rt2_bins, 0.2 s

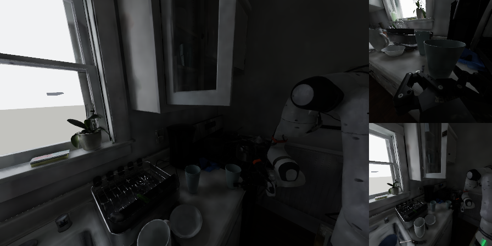R 424 -61 59, 81 56 -16, 57 -82 1, 87. Camera 165 547 551, 72 -66 -23, -68 -73 -3

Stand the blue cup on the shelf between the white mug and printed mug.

0 128 128 128 128 128 128 0
